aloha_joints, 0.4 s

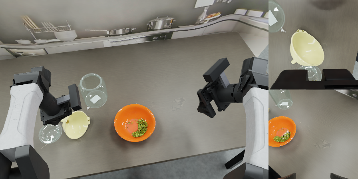R joints -29 89 88 -68 -37 -57, 318 -314 213, 55 38 -74, 58 -82 1, 74. L joints 1 114 107 -82 10 84, 377 243 135, 2 -18 -98, -99 -13 0, 2. Camera -1 2 824, 57 -10 -82, -17 -99 0
[0.023, 1.990, 1.859, -1.426, 0.182, 1.466, 0.03, -0.509, 1.546, 1.537, -1.181, -0.651, -0.997, 1.00]

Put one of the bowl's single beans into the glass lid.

[0.137, 2.035, 1.805, -1.321, 0.209, 1.458, 0.00, -0.509, 1.546, 1.537, -1.181, -0.651, -0.997, 1.00]
